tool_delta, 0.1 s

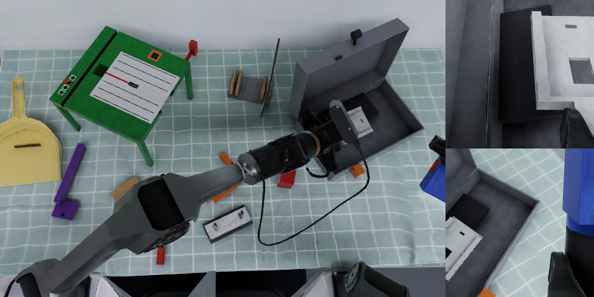R 424 535 216, 39 70 61, 86 -3 -51, 38. L 280 749 339, 63 62 46, 43 22 -88, 26. Camera 847, 3 93 37, 100 -3 0

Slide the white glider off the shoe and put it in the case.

R501502503499500499462 L477506522501501500474
